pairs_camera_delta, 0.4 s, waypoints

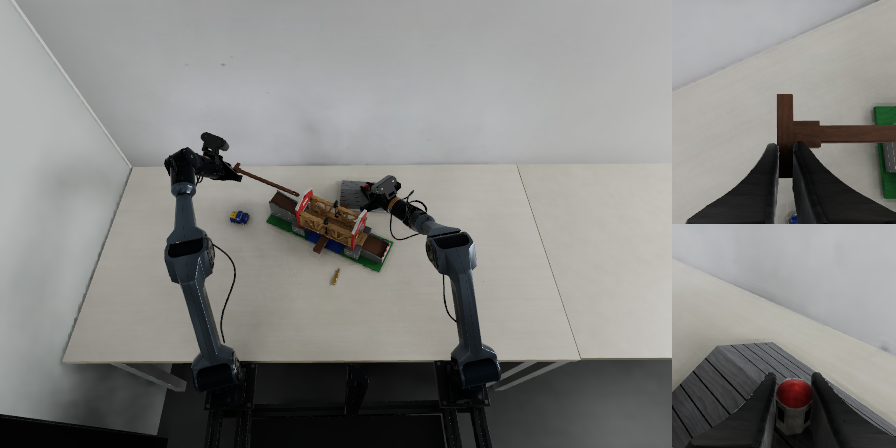R 103 -122 1271, -61 -49 63, 78 -54 33, 20. L -330 -165 1174, 27 -5 96, 90 38 -24, 9. Camera 1070, -1 -53 -85

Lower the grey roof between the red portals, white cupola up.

R: position x=-6 y=-31 z=-21 rotation rx=+1.0 ry=-0.4 rz=+0.2 grip=-20 | L: position x=+0 y=+0 z=+0 grip=-9
